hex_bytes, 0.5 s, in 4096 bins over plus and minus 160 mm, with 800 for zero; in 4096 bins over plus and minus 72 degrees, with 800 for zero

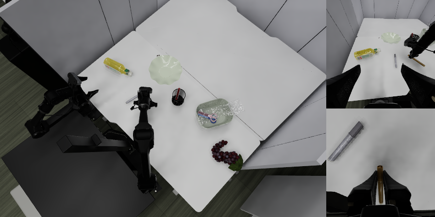R -89 1339 417, 0 100 1, 100 0 -9, 13. L -392 1142 485, 65 53 54, 65 -3 -76, 100. Camera 1392, 1 96 29, 100 -1 0

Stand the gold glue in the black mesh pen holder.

8007FF805800800800FFF800800800800800800000
